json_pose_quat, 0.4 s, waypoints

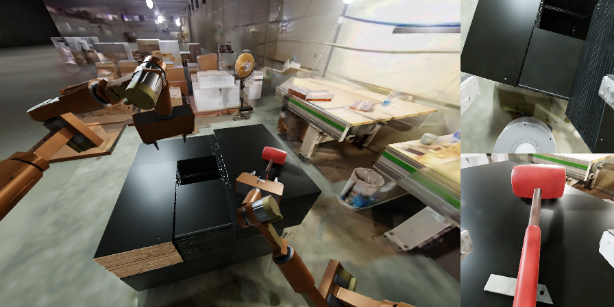R 572 -141 411, 85 -38 -37, -41 -91 0, 84. L 582 213 571, 40 21 -89, 48 -87 1, 84. Base. Camera 116 0 883, 79 0 -61, 0 -100 0
{"right": {"position": [0.572, -0.141, 0.411], "rotation": [0.117, 0.809, -0.172, 0.550], "gripper": 0.084}, "left": {"position": [0.582, 0.213, 0.571], "rotation": [0.054, -0.942, -0.244, -0.225], "gripper": 0.084}, "base": [0.000, 0.000, 0.000]}

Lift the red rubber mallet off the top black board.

{"right": {"rotation": [0.117, 0.808, -0.173, 0.551]}, "left": {"rotation": [0.053, -0.942, -0.244, -0.225]}, "base": [0.020, 0.003, -0.011]}
